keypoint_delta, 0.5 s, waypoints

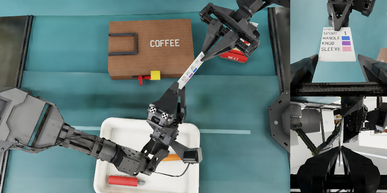R 131 554 275, -69 35 -64, 66 -8 -75, 2. L 71 591 203, 42 -34 84, 34 92 20, 68. Camera 792, -2 95 30, 100 2 0

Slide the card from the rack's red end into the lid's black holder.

R500500500503500498497500504 L500496505487464492515539508
